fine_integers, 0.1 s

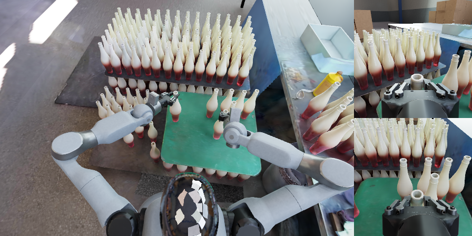R 559 -252 585, 79 -9 -60, -12 -99 0, 28. L 694 13 590, 74 -58 -34, -62 -79 0, 27. Camera -83 37 1473, 56 -2 -83, -1 -100 2
55881,-25231,58504,27593,-1609,13787,2781,69414,1304,59027,21731,-7477,15307,2730

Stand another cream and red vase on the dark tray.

56240,-21723,58289,28015,-527,13838,0,69722,4831,58716,22140,-7087,15426,0
